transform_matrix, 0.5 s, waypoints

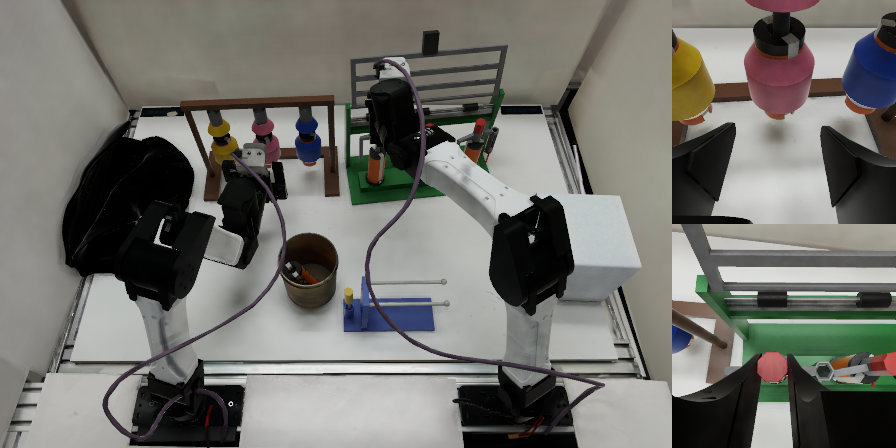R 518 -68 218, 89 10 -44, 11 -99 1, 20. L 487 193 105, 99 -7 -8, -7 -100 1, 73. Camera -178 14 954, 52 1 -85, 0 -100 -2
right matrix: 0.438 0.113 0.892 0.518 0.063 -0.993 0.096 -0.068 0.897 0.014 -0.442 0.218; gripper: 0.020
left matrix: 0.083 -0.066 0.994 0.487 0.005 -0.998 -0.066 0.193 0.997 0.010 -0.083 0.105; gripper: 0.073

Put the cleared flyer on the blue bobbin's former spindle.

right matrix: 0.413 0.109 0.904 0.520 0.044 -0.994 0.100 -0.066 0.910 -0.001 -0.415 0.218; gripper: 0.000
left matrix: 0.087 -0.069 0.994 0.487 -0.001 -0.998 -0.069 0.194 0.996 0.005 -0.087 0.106
